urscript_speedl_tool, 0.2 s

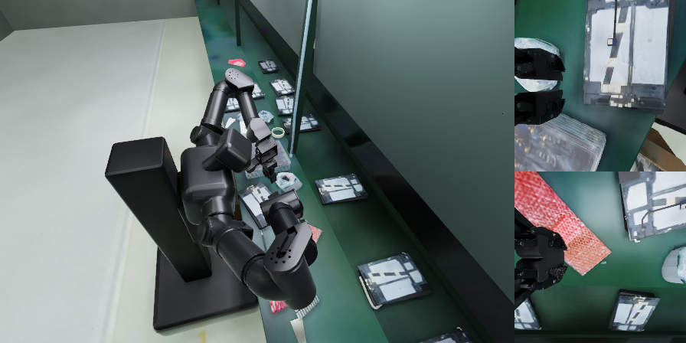R 183 906 465, 43 86 26, 83 -50 25, 0. L 64 960 803, 11 99 7, -57 0 82, 17. Camera 1019, 0 75 66, 100 1 0

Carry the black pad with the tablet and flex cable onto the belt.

speedl(in_tool([0.181, -0.080, 0.045, -0.45, 0.06, -0.58]), a=5) # right
rq_move(255) # right
speedl(in_tool([0.000, 0.000, 0.000, 0.00, 0.00, 0.00]), a=5) # left
rq_move(201) # left
